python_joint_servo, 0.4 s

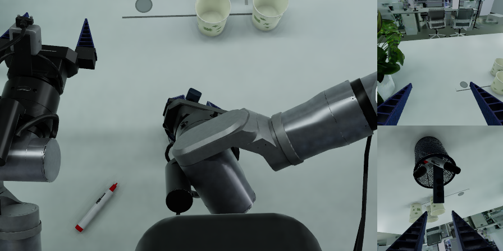R joints -98 -36 96 -120 -44 78 -134, 393 -15 178, 52 6 -86, 23 95 20, 45. L joints -9 8 6 -115 18 43 99, 535 226 234, 95 -13 -27, -14 -99 0, 103. Camera 114 6 1129, 24 -1 -97, -3 -100 0
right.servo_j([-1.704, -0.635, 1.679, -2.096, -0.763, 1.366, -2.333])
right.gripper.move(0.045)
left.servo_j([-0.160, 0.139, 0.112, -2.008, 0.309, 0.745, 1.727])
left.gripper.move(0.103)

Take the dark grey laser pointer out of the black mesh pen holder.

right.servo_j([-1.685, -0.622, 1.694, -2.068, -0.741, 1.347, -2.333])
right.gripper.move(0.044)
